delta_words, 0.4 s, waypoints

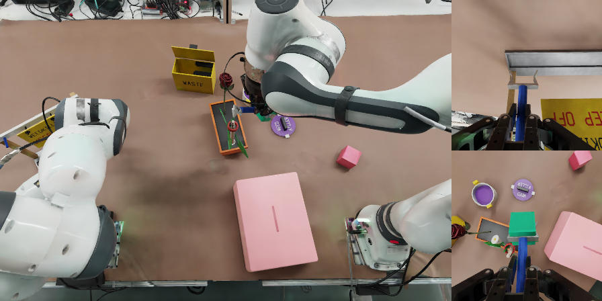R 82 673 372, 0 100 0, 55 0 -84, 16. L -524 892 422, -42 70 58, -82 -2 -57, 15. Camera 1045, 0 94 34, 100 0 0

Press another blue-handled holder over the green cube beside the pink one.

R right 0 close 16 L right 6 down 11 away 3 tipnear 1 cw 1 tipright 2 close 15
